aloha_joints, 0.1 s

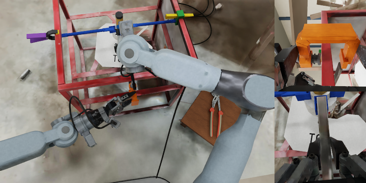R joints 48 59 -70 94 156 -25 69, 629 -69 582, 58 3 -81, 5 -100 0, 17. L joints -31 -31 91 -128 16 5 -22, 394 -80 588, 39 -92 0, 0 0 -100, 82. Camera 170 -26 1297, 32 -9 -94, -14 -99 5
[-0.533, -0.540, 1.586, -2.229, 0.279, 0.093, -0.391, 0.81, 0.840, 1.026, -1.218, 1.636, 2.718, -0.439, 1.210, 0.17]

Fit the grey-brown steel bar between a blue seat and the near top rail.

[-0.533, -0.540, 1.586, -2.229, 0.279, 0.093, -0.391, 0.40, 0.838, 1.031, -1.217, 1.620, 2.723, -0.450, 1.209, 0.00]
